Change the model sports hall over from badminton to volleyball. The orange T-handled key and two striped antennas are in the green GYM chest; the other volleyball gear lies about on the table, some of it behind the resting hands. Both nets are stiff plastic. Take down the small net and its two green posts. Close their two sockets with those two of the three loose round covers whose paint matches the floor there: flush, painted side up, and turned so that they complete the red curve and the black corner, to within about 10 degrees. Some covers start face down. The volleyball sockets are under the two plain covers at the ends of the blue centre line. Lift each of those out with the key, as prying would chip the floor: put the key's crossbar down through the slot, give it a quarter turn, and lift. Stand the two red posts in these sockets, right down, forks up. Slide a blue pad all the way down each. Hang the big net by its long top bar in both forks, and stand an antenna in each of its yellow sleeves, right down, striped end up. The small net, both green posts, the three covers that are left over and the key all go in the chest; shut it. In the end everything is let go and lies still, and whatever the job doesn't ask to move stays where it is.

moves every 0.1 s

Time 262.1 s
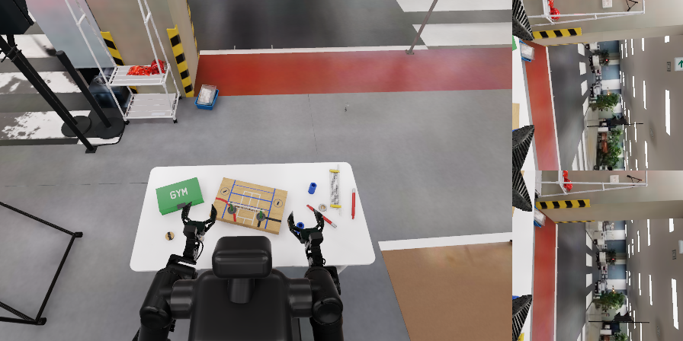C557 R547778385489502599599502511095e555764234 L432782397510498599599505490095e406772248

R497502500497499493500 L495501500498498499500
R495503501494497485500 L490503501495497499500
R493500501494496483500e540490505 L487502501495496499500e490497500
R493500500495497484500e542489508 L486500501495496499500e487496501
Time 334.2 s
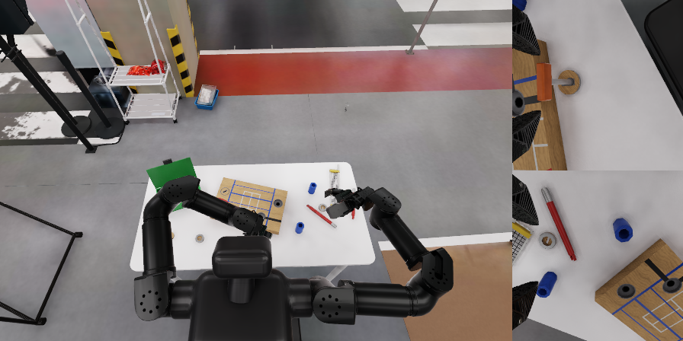C557 R579783386475591534455458579069e616707283 L499811363510597524409499542067e421698352

L502514502
L502511502
L501506501500500500460
L500503499500500500460e497509500
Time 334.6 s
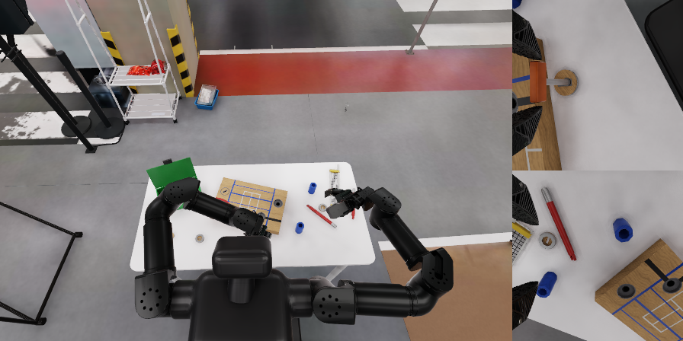C557 R579783386475591534455458579069e616707283 L499814363510597523409500541054e421703352

L500501499500500500460e496508500
L500501499500500500460
L500501499500500500460
L500501499500500500460
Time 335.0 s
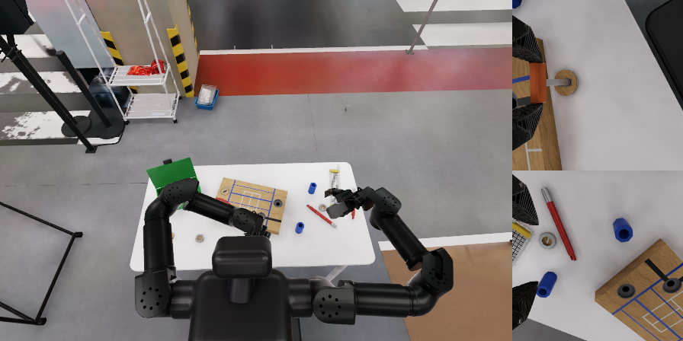C557 R579783386475591534455458579069e616707283 L499814363510597524409500541050e420704352

hold
hold
L496485500
L492468501500502500490
L479461512501505500490
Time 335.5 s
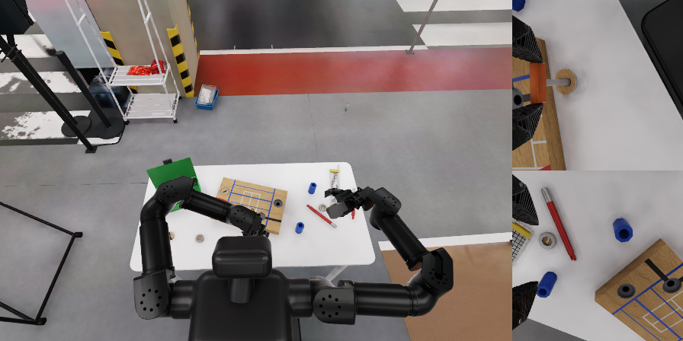C557 R579783386475591534455458579069e616707283 L496808363510597522410500544050e416700351

L466464519501507500490e460475489
L463474522501506500490e462482487
L469483521501505499490
L469488520501504500490
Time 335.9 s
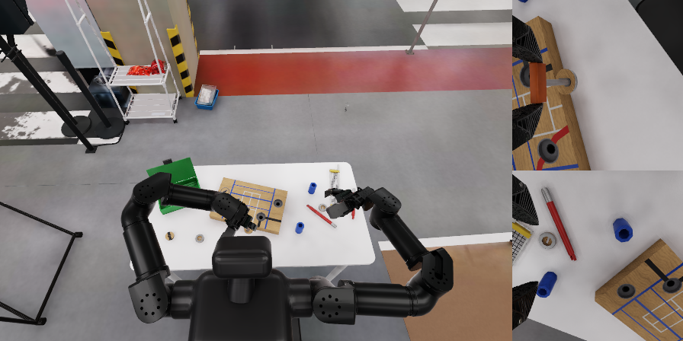C557 R579783386475591534455458579069e616707283 L482799370513597521415500552050e403693347

L479492515
L479493515500502500490
L473493516500505500490
L466491523501504500490
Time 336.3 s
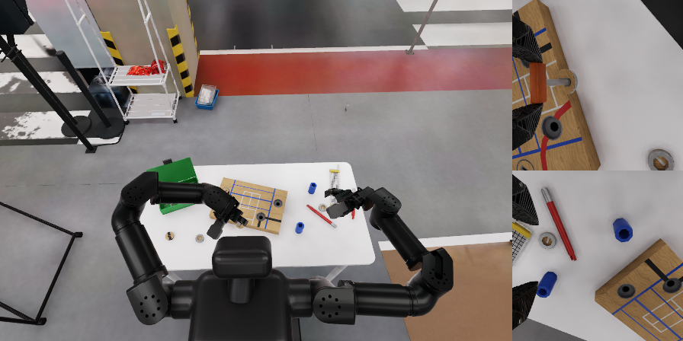C557 R579783386475591534455458579069e616707283 L472797375514597520418500558050e396690344

L479493515
L479494516501501500490
L474495517501504500490
L466494522501504500490
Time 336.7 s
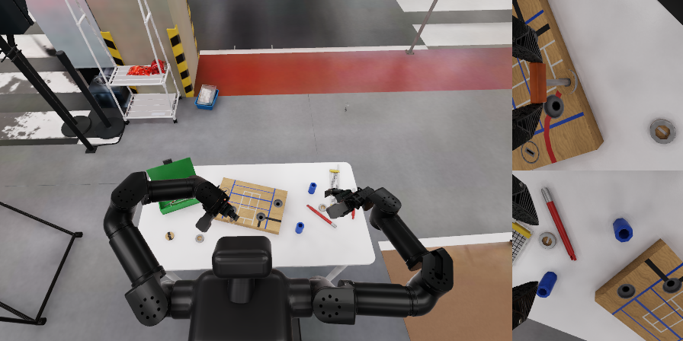C557 R579783386475591534455458579069e616707283 L462796381515597519422500562050e391688341

L478495514
L479495515501502500490
L474495517500504500490
L467494522500503500490
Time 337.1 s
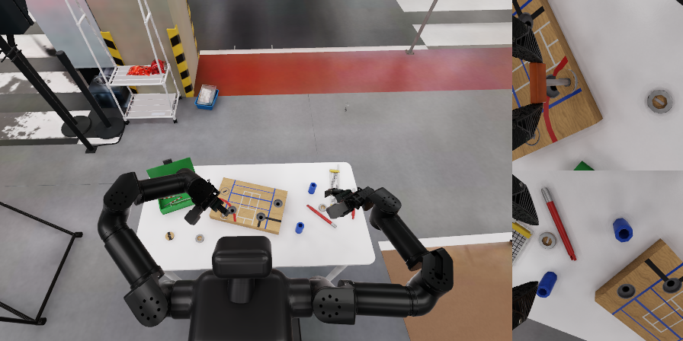C557 R579783386475591534455458579069e616707283 L452794387516597517426501567050e387687338

L479495515
L479496514501502500490
L473496517501505500490
L466496521501504500490
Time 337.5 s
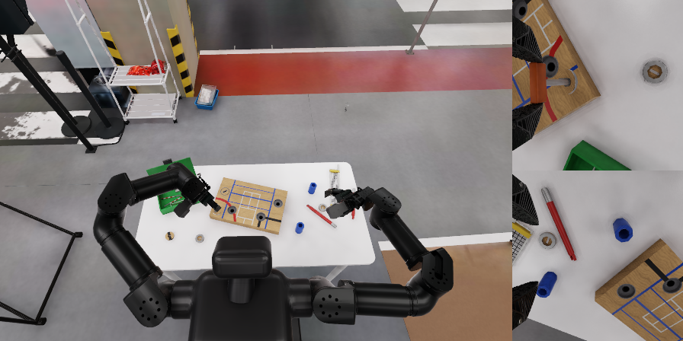C557 R579783386475591534455458579069e616707283 L442794393518597517430500572050e384687336

L479496514
L479497513500501500490
L473497517500504500490
L466497521501504500490
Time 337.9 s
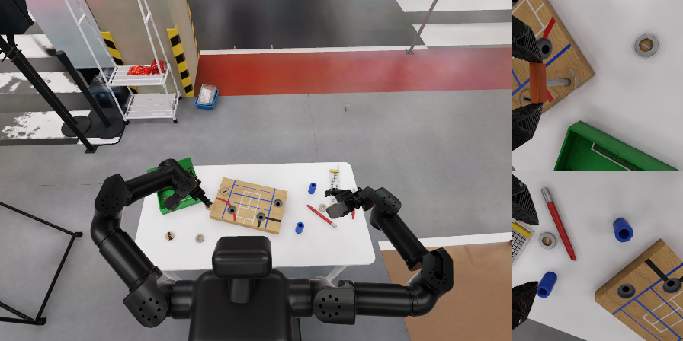C557 R579783386475591534455458579069e616707283 L433793399519597515434501575050e382687335

L479497513
L479498513501501500490
L474498518501504500490
L466499521501504500490
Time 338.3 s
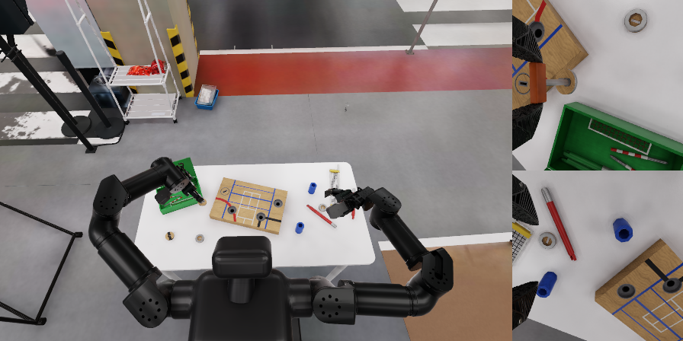C557 R579783386475591534455458579069e616707283 L423793405520597515439500579050e381688334

L478499514
L478500513501501500490
L474501517501504500490
L469503518500504500490
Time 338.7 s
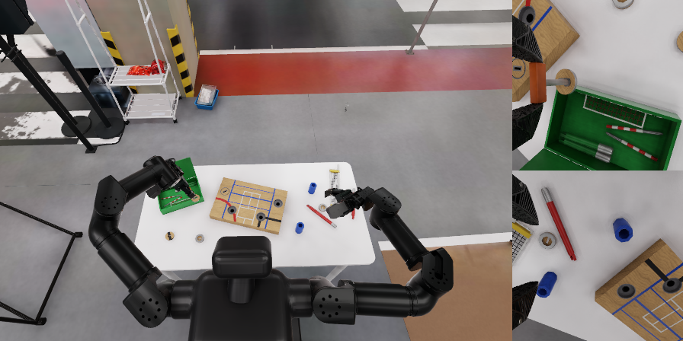C557 R579783386475591534455458579069e616707283 L413794411521597514443500582050e381689334

L479502512
L485505510501501500490
L487508510501502500490
L486510508500502500490
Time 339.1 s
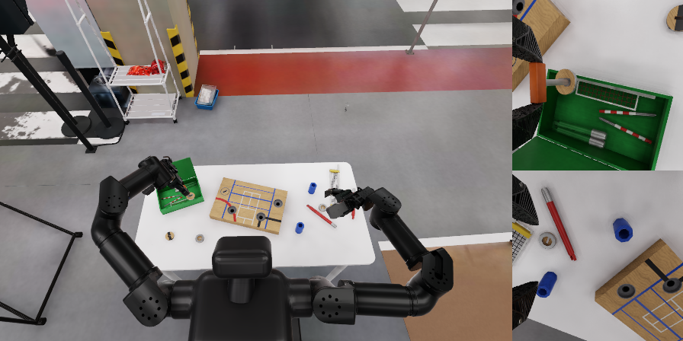C557 R579783386475591534455458579069e616707283 L407797415522597514446500584050e381691335

L490507507
L492505506
L493504505501501501490
L494504505
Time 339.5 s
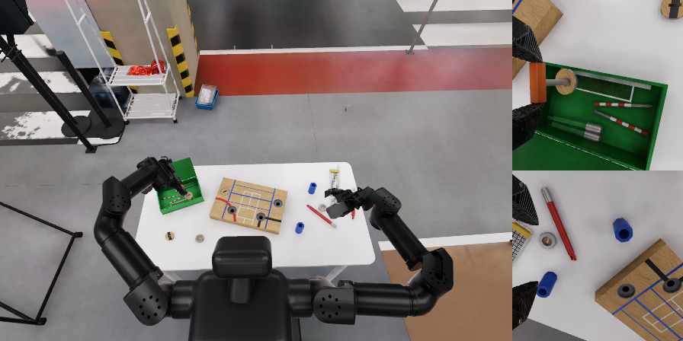C557 R579783386475591534455458579069e616707283 L403799417521597514447500585050e382694336

L495503504500501500490
L495503504
L494503505
L496501503
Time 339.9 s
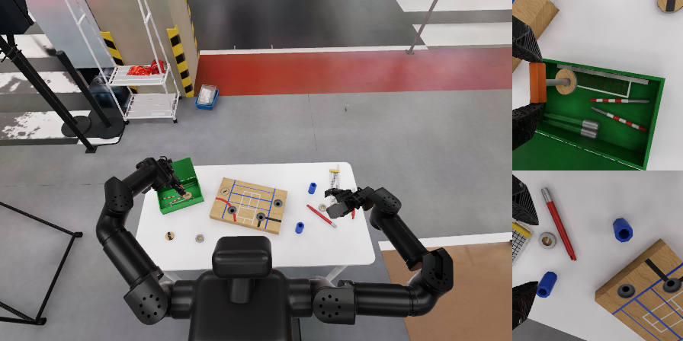C557 R579783386475591534455458579069e616707283 L401801418522597513448500585050e383695337

L499499502
L500499502
L500499502
L500499502
L500498502
L500498501
hold
L501508501
L501516500500501500490
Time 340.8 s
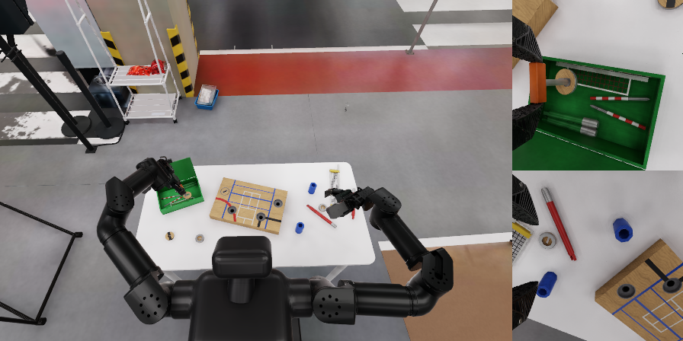C557 R579783386475591534455458579069e616707283 L401802419522597513448500585050e383696337

L501519498
L499515499
L499512500
L500508500
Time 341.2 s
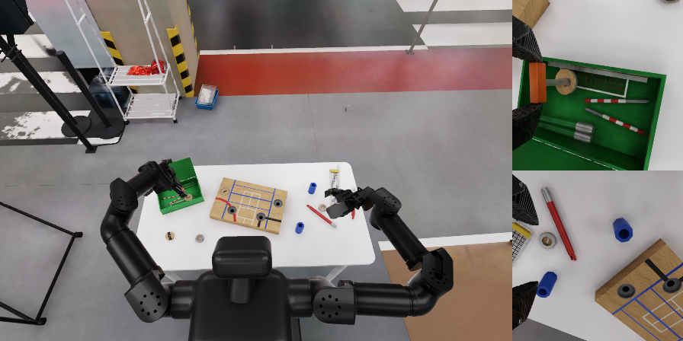C557 R579783386475591534455458579069e616707283 L401808418521597513449500586050e384699338

L500507500
L500507500
L500508500
L501508500
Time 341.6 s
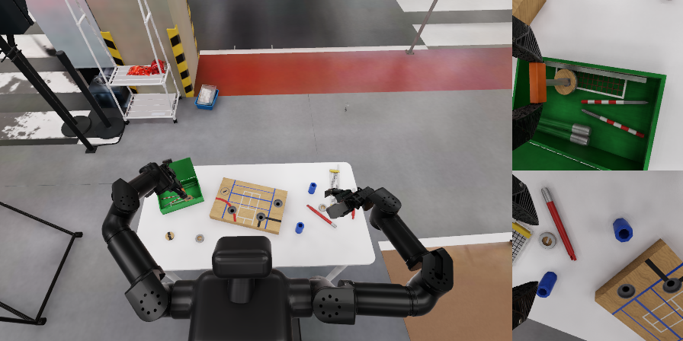C557 R579783386475591534455458579069e616707283 L401811418521597513449500586050e384701339

L501506501
L501503501
hold
L500502499500492499490
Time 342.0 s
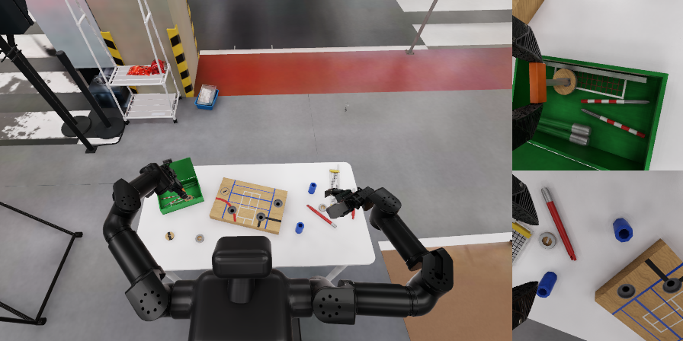C557 R579783386475591534455458579069e616707283 L401812419521597514446500584050e385702339

L500502499500484499490
L500501498499481500490
L500501497499481500490
L500502498499482500490
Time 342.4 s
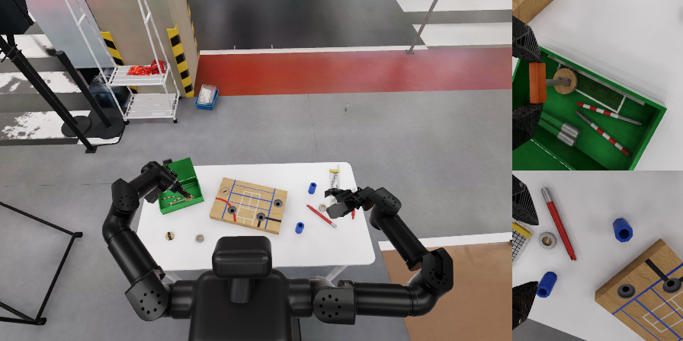C557 R579783386475591534455458579069e616707283 L401812419517597519425500567050e385701339

L500502498500482500490
L500501498500481500490
L500501497499481500490
L499502498499481500490
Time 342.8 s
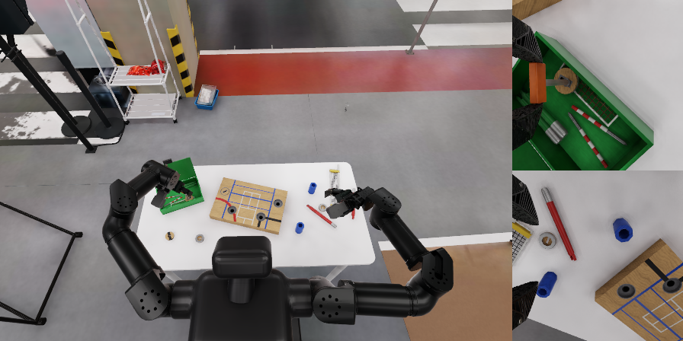C557 R579783386475591534455458579069e616707283 L402812419511597523410499543050e384702339

L498502499500482500490
L498501498500481499490
L498501498499481499490
L497502498499481500490
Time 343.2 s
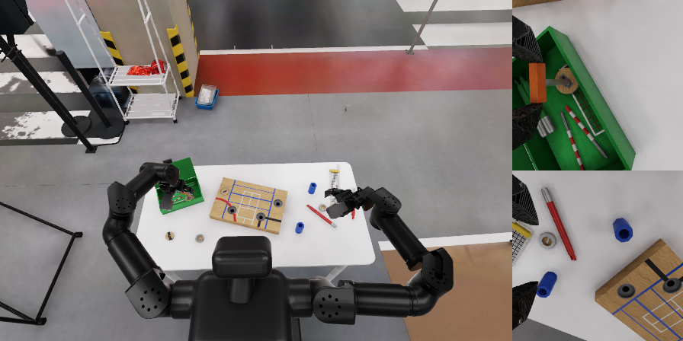C557 R579783386475591534455458579069e616707283 L402812419504597525401500516050e384705338

L497502499500481501490
L497502499500481500490
L498502498500482500490
L499502498500482500490
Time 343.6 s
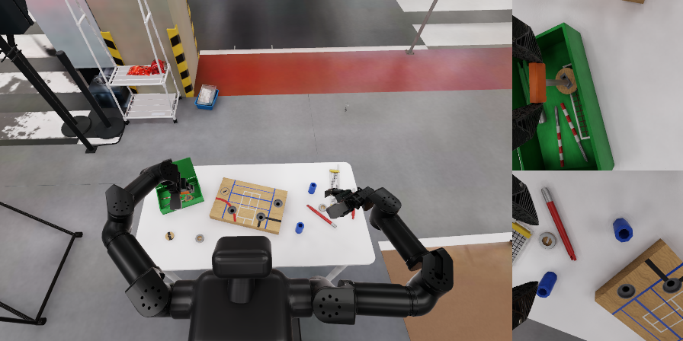C557 R579783386475591534455458579069e616707283 L401812419496597526401499487050e382707337

L499502497499481500490
L499502498499481499490
L499502498500482500490
L499501498500482500490
